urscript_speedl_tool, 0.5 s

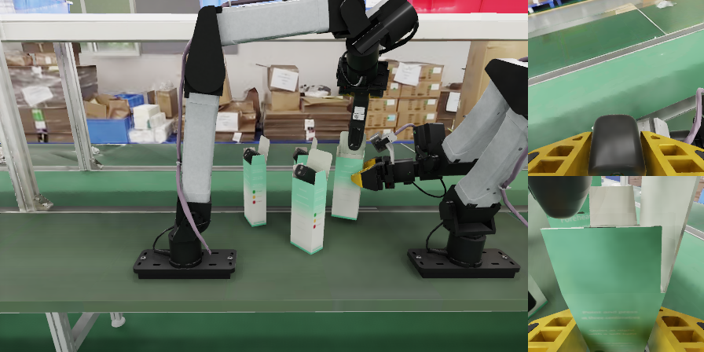R 237 293 799, -91 23 35, 36 0 93, 39. L 221 85 774, 27 53 80, 94 4 -34, 34. Camera 420, 0 35 94, 100 0 0

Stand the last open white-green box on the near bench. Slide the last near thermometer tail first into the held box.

speedl(in_tool([-0.002, -0.001, -0.001, 0.00, 0.00, 0.00]), a=5) # right
rq_move(152) # right
speedl(in_tool([-0.011, 0.001, 0.015, 0.01, 0.01, 0.01]), a=5) # left
rq_move(255) # left
